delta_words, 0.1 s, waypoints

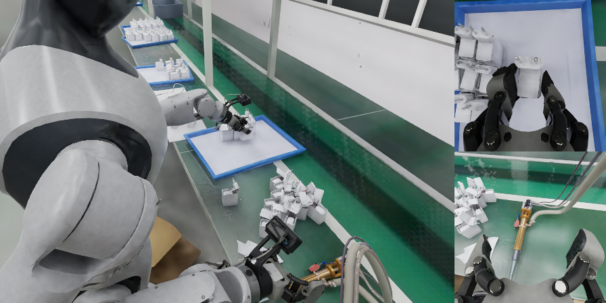R 162 577 397, 82 29 48, 51 -2 -86, 121. L 80 667 1129, 70 64 31, 40 0 -91, 33. Camera 768, 0 57 82, 100 0 0

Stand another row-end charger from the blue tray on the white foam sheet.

L left 77 up 25 near 10 ccw 13 close 18
